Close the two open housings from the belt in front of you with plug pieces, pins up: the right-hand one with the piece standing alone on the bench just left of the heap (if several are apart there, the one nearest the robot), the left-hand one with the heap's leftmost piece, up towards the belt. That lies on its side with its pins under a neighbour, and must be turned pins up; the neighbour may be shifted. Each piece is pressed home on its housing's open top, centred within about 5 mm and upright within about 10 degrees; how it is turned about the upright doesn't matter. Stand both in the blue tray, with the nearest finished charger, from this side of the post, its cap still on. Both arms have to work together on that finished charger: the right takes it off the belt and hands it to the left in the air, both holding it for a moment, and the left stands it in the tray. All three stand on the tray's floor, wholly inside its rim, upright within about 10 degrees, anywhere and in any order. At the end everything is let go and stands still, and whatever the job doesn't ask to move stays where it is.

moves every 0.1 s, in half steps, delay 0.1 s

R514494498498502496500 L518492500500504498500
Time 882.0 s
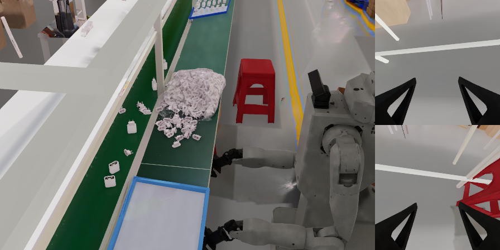C535 R525905724423561519511483598089e675873696 L509905579422563501514516598089e660873566 E500531

R528484501497504494500 L538482499499510494500
R546474494495506493500 L558472499499514492500
R558474495493510491500 L571472491495516491500
R543486493493506495500 L552482494495512493500
R543486491493506495500 L552482494497512492500
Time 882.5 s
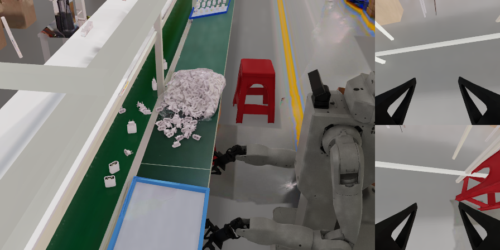C535 R534900723428567520514486598089e679873694 L520899579426567508524515596089e667871559 E500531

R552480494493508491500 L560476497497514490500
R542482495495506493500 L548474500497512494500
R541482493495506493500 L554480493495512493500
R556484495495508493500 L566480496497516490500
R544482497495508493500e546472674 L548476498499512494500e526484448
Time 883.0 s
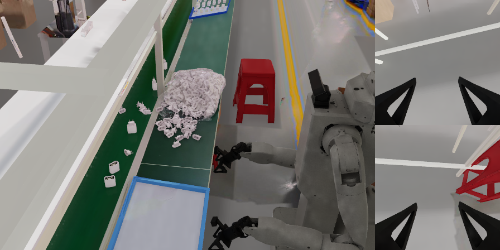C535 R543897722434573520518489598089e684872694 L532894580432572516535512593089e673868549 E500531

R524488497497504494500e532480692 L525486493496506497500e512498464
R532484502497504488500e523464735 L532486496497508494500
R556466511498508484500e528448728 L557474503499514492500
R558468511498508484500e524448697 L549476502497514494500
R575464501496508480500e531446669 L552472496493514491500e470410322
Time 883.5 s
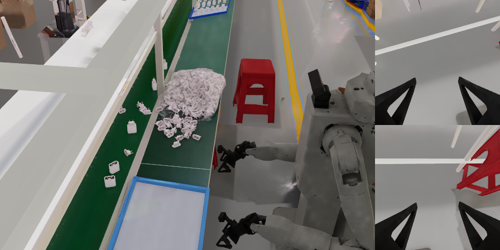C535 R548894721436574520522492597089e690868711 L540888580436574521542510590089e676862535 E500531

R588464495493508477500e534446647 L563462506493518489500e457390312
R576470499496506480500e528454613 L555460505495516491500e458398338
R576464499496506482500e527460589 L562442514495520489500e441382334
R568458498494506485500e530474549 L567432524494522487500e423366332
R554450497493504495500 L563418537494522487500e411352352
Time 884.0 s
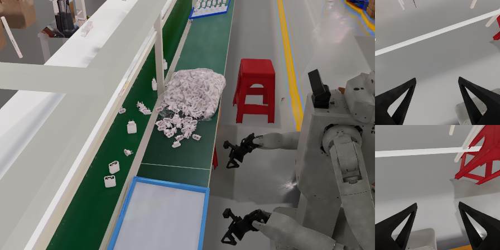C535 R561887720447583519526494596089e694860730 L545883581441577525547508588089e671850514 E500531

R530470498497506494500 L550430530495518489500e419348379
R533466494496506497500 L543416535495518491500e422350405
R522468495497508490500 L531436520493514493500e435360427
R526454497496504497500 L521434526493512495500e442384455
R514460498499506492500 L508452513496506499500
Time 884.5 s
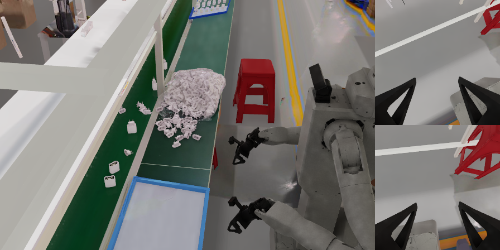C535 R569880718451586517528497596089e700851729 L555872589450582529557506582089e659826497 E500531

R520452500496504497500 L498438520498506500500
R514460498498506496500 L502456514e470420490
R510476497499506492500 L509478511e470412484
R510458497498504496500 L502454514498504498500
R508462497499504494500 L492454501
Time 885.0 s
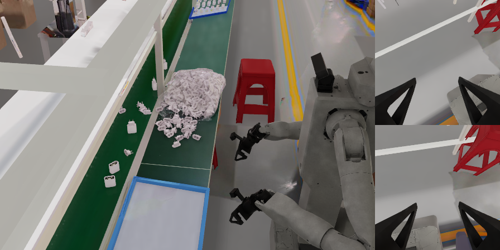C535 R572874718456588517531497595089e702839726 L555865593453583530560505580089e652811495 E500531

R510444499498504498500 L499438524500504500500e468428498
R506454499497506494500 L509458521e469420492
R510448499496504499500 L509446521498506496500
R508460501499504494500 L491450505
R512450501498504496500 L496440519498506500500e472430501
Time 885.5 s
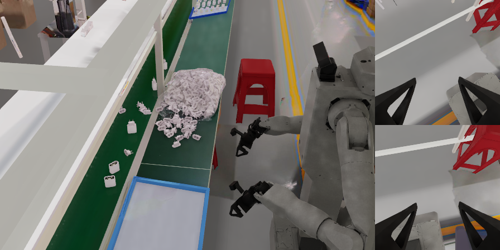C535 R573865718457589516532498595089e702827724 L554854598453583531562506579089e646798496 E500531

R508458499499506494500 L508460519e473426497
R510448497498504498500 L511448523500506496500
R508458497499504494500 L493452507
R510448501498504496500 L498440520498504500500e474434505
R506458501499506494500 L506460517e476430503
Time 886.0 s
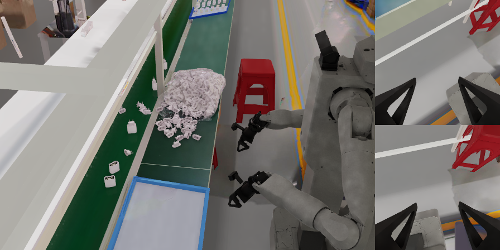C535 R574857718460590516534499594089e703817723 L555847602456584532564504577089e641788497 E500531

R510448499496504499500 L507446523500506496500
R508458499497506494500 L493450511
R510450501498504496500e504432487 L498446520500504500500e477430509
R508460501501506490500e496426482 L508462519e479420507
R510448499499504494500e502420484 L509448525500506496500e477420513
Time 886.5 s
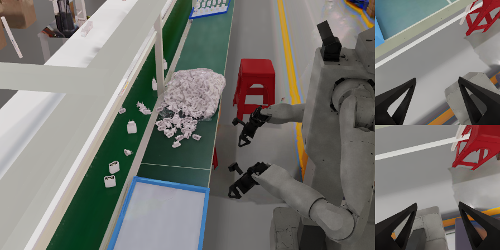C535 R575848718462591514535501594089e704806721 L558839610461585535568500574089e635776499 E500531

R508458499499506490500e496422480 L491452509e486424514
R510446501497506494500e502420482 L492438519498504500500e482428518
R508458499499506490500e495422478 L504460516e490430517
R510448497499504494500e500420482 L503450528500506498500e485434524
R506456499501506490500e493422479 L500462518e489432522
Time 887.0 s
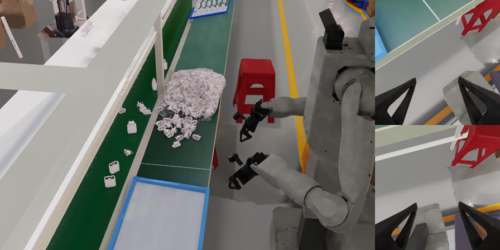C535 R577840718465593513537501593089e704794720 L556830614462586535569501572089e629764502 E500531

R510446499497506494500e500420480 L491448527500504498500e481434527
R506456499499506490500e493424479 L494460517e487432522
R510448499499506494500e500420482 L488450532e480438531
R508458499501506490500e493422479 L495464521e487434526
R509446495497504494500e500420482 L490456533500504498500e480438535
